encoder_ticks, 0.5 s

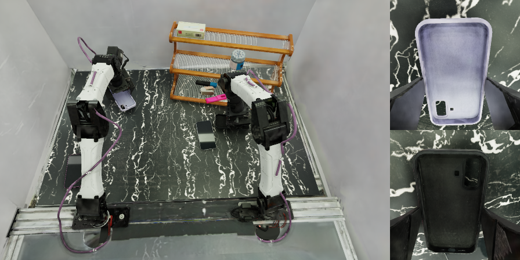R joints 15 124 100 -77 18 114, 379 -228 46, -8 -35 -93, -99 14 3, 75. L joints -5 143 138 -66 -13 -33, 530 280 66, 33 20 -92, 51 -86 0, 75. Camera -174 -20 898, 52 -3 -86, -4 -100 1
2218,3456,3189,1173,2250,3350,75,1988,3680,3623,1291,1894,1672,75

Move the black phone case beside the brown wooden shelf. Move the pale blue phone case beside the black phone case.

2220,3435,3202,1156,2250,3349,35,1988,3699,3658,1268,1897,1677,35
